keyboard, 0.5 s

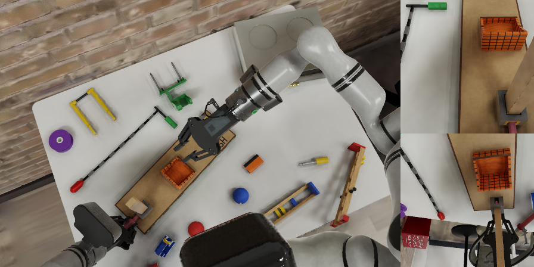R -33 764 178, -72 51 -47, 59 8 -80, 23. L -172 951 43, 34 86 38, 74 0 -67, 16. Camera 990, 0 96 27, 100 0 0

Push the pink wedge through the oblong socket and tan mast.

L> d7 r1 w7 x16
